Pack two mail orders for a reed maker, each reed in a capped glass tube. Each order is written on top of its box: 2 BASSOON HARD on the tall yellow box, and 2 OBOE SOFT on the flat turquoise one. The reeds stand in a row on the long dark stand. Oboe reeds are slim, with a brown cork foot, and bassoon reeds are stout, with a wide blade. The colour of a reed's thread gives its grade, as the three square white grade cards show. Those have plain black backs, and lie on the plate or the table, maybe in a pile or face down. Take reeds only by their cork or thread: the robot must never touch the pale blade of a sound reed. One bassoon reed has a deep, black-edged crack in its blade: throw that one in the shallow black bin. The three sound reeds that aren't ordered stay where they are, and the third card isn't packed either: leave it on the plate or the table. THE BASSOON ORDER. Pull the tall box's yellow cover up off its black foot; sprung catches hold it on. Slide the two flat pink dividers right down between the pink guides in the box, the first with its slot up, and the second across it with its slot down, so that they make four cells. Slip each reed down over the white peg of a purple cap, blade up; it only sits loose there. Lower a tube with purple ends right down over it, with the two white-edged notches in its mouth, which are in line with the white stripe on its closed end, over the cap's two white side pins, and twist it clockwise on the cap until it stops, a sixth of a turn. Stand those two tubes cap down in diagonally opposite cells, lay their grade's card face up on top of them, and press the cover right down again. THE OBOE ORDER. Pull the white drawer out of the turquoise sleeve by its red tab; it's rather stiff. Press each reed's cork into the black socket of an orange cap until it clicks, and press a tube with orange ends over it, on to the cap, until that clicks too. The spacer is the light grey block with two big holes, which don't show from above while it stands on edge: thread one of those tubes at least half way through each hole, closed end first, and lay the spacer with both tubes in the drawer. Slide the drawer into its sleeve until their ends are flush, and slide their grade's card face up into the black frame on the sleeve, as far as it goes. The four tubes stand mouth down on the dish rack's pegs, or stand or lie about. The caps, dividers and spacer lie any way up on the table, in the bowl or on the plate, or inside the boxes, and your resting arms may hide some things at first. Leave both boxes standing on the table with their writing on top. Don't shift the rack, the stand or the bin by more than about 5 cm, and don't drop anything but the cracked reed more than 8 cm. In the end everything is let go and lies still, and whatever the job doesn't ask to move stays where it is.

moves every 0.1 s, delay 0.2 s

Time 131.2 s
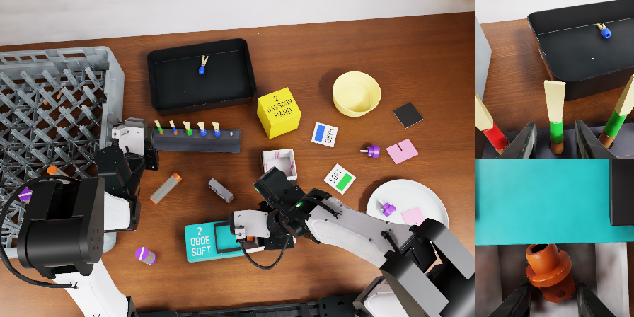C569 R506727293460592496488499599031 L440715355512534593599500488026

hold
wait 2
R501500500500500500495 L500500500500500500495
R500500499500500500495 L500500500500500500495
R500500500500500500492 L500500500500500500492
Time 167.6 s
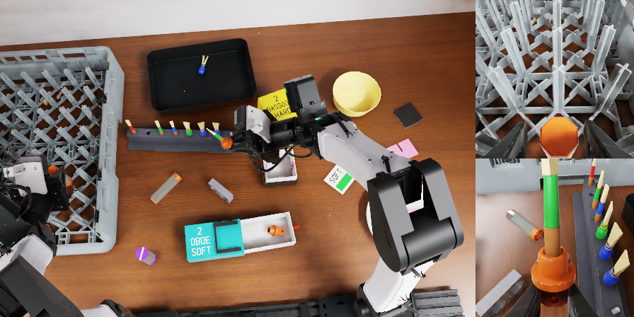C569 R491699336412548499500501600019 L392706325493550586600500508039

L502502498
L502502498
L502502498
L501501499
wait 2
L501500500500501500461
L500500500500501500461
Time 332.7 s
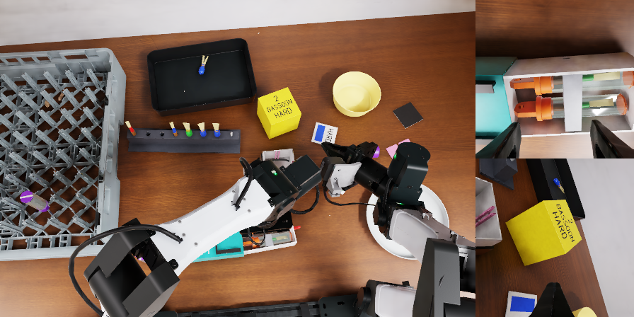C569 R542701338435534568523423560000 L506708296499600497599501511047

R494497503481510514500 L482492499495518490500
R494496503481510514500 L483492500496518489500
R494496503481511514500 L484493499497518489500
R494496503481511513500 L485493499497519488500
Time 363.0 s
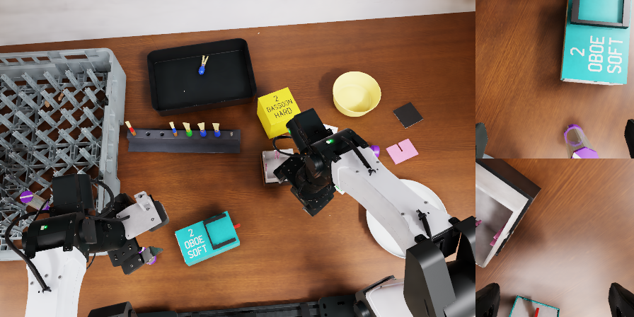C569 R528710315482598500567513427073 L448699290542587525553498415092

R541501522504491490500 L472490499504485502500
R539505515502491490500 L473490498504485502500
R535507511500492491500 L475490496503486502500
R530508508499493492500 L478491497502488501500
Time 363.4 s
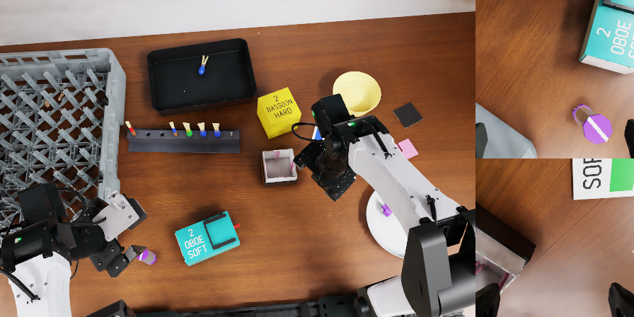C569 R541711322489599503572510431073 L439697289536587532568499426092

R526506506499494493500 L482492498503490502500
R518502504500495495500 L488493499503493502500
R513503502500496496500 L489493498502493502500
R509505501499497497500 L489493497502493501500
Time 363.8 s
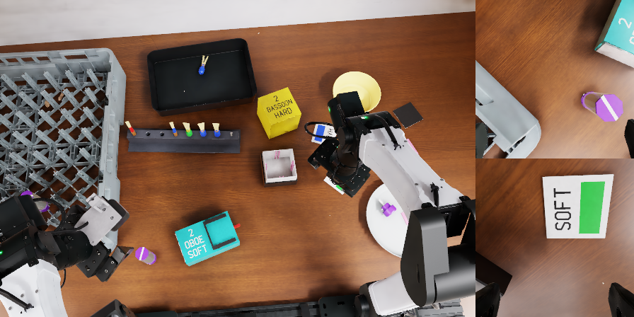C569 R548714323495600501575504434073 L434696288532587537576500435092

R509507500498498497500 L488493497502493501500
R508508499498499497500 L489492498502494502500
R508508498499499497500 L490492498502494502500
R508508497498499497500 L490493498502494502500
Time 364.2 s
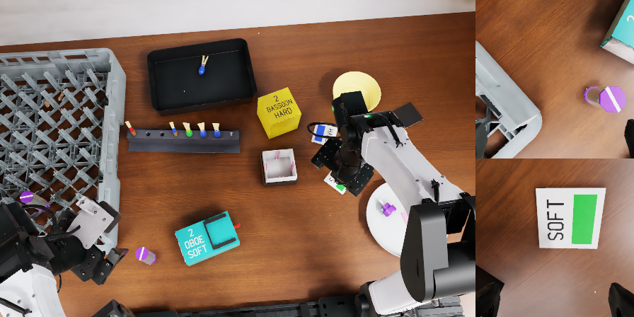C569 R550715324496600500577503436073 L431695286530587538580498441092

R509510494497499497500 L490493497502494502500
R508510493497499497500 L492494498502496502500
R506508493497500498500 L494494500503497502500
R505507493497500498500 L496495501503499502500
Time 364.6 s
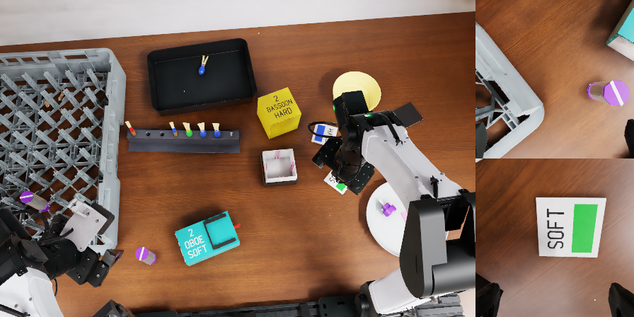C569 R551716325497600501577503437073 L429694285527588540584499445092

R505506493497500498500 L497495501502499502500
R505506493497500498500 L497496501
R505506493497500498500 L497496501
R504505494498500498500 L498497501
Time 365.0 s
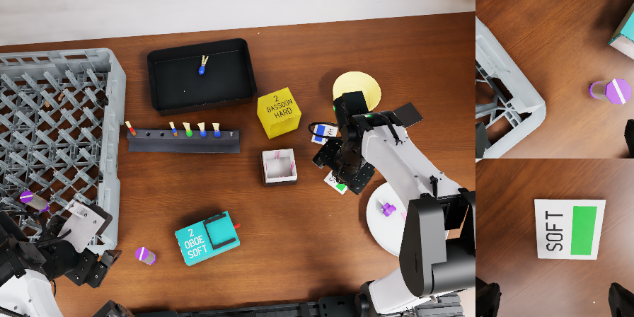C569 R551717325497600500577502437073 L428694285527587541584500446092

R503503496 L498498501
R502501498
hold
hold
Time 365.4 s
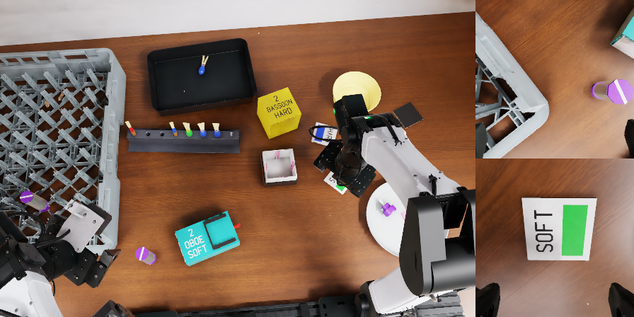C569 R552718323499600499577500437073 L428693285526587542584501446092

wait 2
R500502500
R501505500
R501507500
R501509500
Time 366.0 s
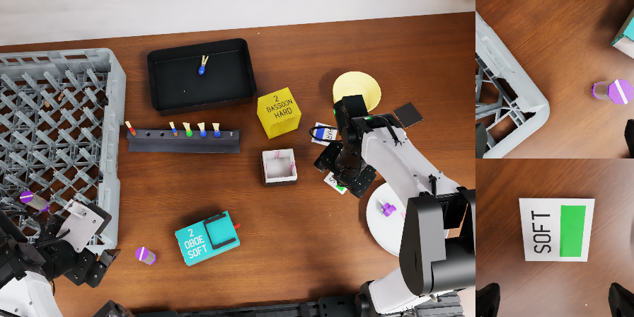C569 R552719323499600499577500437073 L428693285526587542584501446092

R501507500
R501507500
R501508500500501499500
R500509500
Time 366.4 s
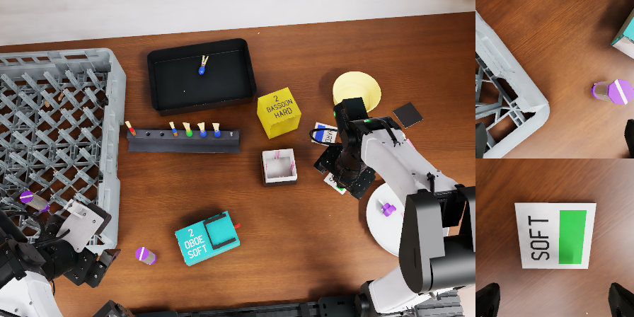C569 R553721323499600499577500437073 L428693285526587542584501446092

R500510499
R500510500
R499510499
R499509499
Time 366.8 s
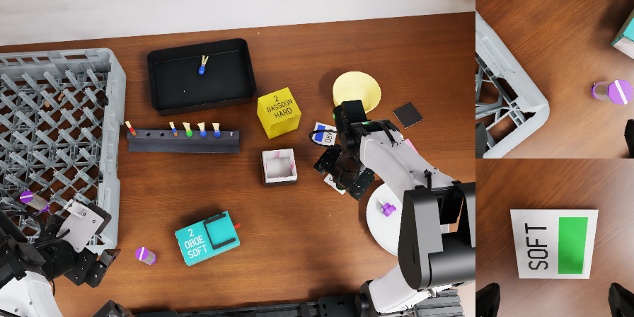C569 R553724323500600500577500437073 L428693285526587542584501446092

R499508499
R499509500
R499509500
R499510499
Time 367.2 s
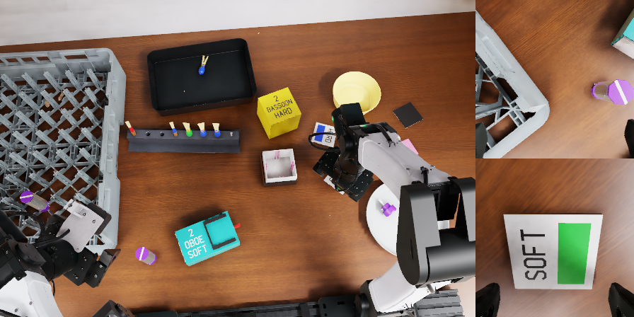C569 R553726323500600500577500437073 L428693285526587542584501446092

R499507499
R499504499
R499502500
hold
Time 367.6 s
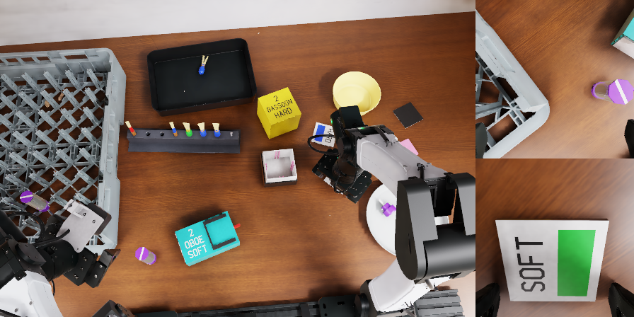C569 R553729323500600499577499437073 L428693285525587542584501446092

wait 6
R499501500500501500495
R499501500500501500495
R500501499500501500490
R501501498500500500490
R501501498499500500490
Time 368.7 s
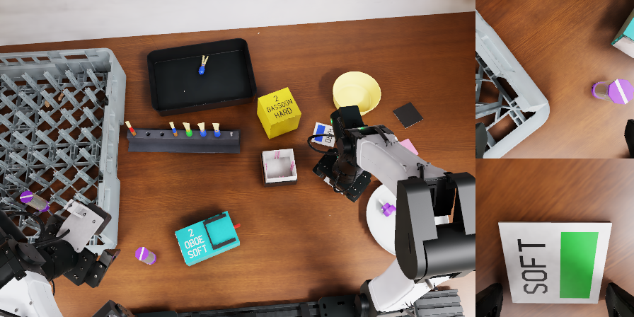C569 R553729324500600500577500436065 L428693285525587542584501446092

R500501497499500500490
R499501497499500500490
R499501497499500500490
R500501497499500500495
